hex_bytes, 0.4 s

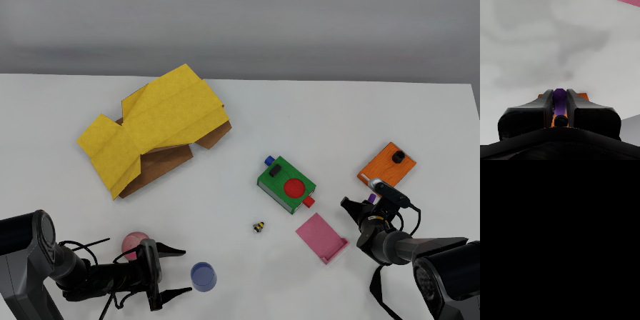R 314 1015 333, 19 79 59, -84 -18 51, 13. L -116 996 180, 84 51 19, -21 -1 98, 74. Camera 1065, 1 91 41, 100 -1 0

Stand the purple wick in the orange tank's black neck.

6C48287DA7908B1B51FFF7F780B7F87F27FE7F9418
